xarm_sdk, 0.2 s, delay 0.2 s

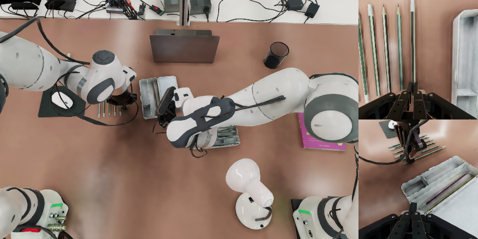R 395 105 40, 25 62 -74, 93 -37 1, 1. L 444 264 17, 0 0 -100, 14 -99 0, 6. Camera -23 14 965, 39 0 -92, 3 -100 1
right.set_servo_cartesian([394.6, 104.7, 40.0, 179.5, -41.9, 68.4])
right.set_gripper_position(6)
left.set_servo_cartesian([444.1, 263.9, 17.2, -179.9, 0.1, 8.0])
left.set_gripper_position(55)

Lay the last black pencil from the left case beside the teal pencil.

right.set_servo_cartesian([394.6, 104.6, 31.8, 179.7, -41.8, 68.3])
right.set_gripper_position(2)
left.set_servo_cartesian([441.0, 266.1, 18.8, -179.9, -0.1, 7.7])
left.set_gripper_position(3)
